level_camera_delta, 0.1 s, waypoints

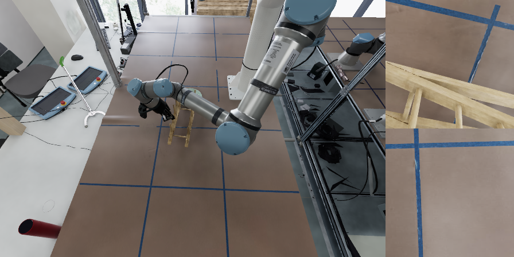R 0 826 1988, 6 100 2, 5 -3 100, 88. L -122 837 663, 45 88 13, -19 -5 98, 9. Camera 1013, 0 82 57, 100 0 0

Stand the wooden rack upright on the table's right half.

L522500621500469499491
